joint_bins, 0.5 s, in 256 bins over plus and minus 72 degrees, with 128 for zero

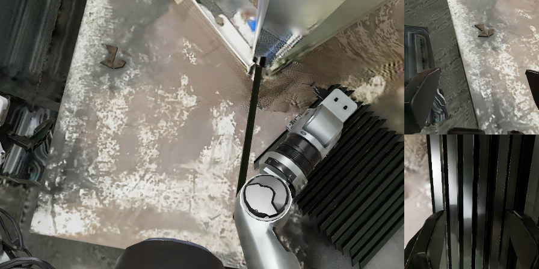R joints -101 6 -102 34 -70 72 -6, 350 -180 26, 19 -15 -97, -61 -79 0, 53. L joints -23 55 38 -23 -4 82 -67, 291 297 162, 76 -26 -59, -30 -95 3, 82. Camera 98 -15 934, 25 4 -97, 15 -99 0

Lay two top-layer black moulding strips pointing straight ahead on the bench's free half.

128 128 129 127 127 128 129 38 128 128 128 128 128 128 128 255
